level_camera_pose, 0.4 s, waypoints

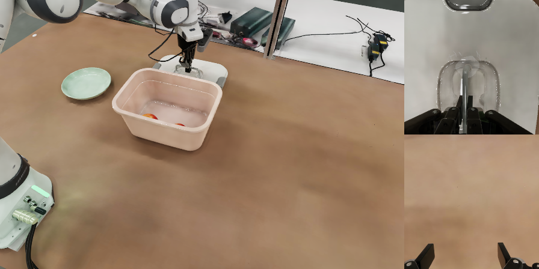R 697 244 505, 2 100 5, 94 0 -35, 87. L -50 689 918, 0 100 -2, -33 -2 -95, 8. Camera 728, 1 78 63, 100 -1 0
R674561376502600505594500465087 L487672480500600498467498405008

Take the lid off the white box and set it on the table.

L487672480500600500466500406042
